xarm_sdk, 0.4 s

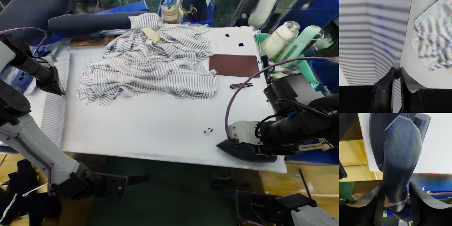R 192 -268 124, 3 1 -100, 100 8 3, 38. L 360 580 64, 13 9 -99, 38 -92 -3, 9. Camera 72 2 566, 40 11 -91, 11 -99 -7
right.set_servo_cartesian([191.6, -268.0, 124.4, 178.2, -0.5, 94.4])
right.set_gripper_position(368)
left.set_servo_cartesian([360.1, 580.1, 63.7, -178.0, -9.1, 21.9])
left.set_gripper_position(86)

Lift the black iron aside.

right.set_servo_cartesian([183.7, -269.8, 102.6, 180.6, 0.1, 94.3])
right.set_gripper_position(0)
left.set_servo_cartesian([365.6, 616.5, 44.3, -179.9, -9.0, 7.6])
left.set_gripper_position(0)
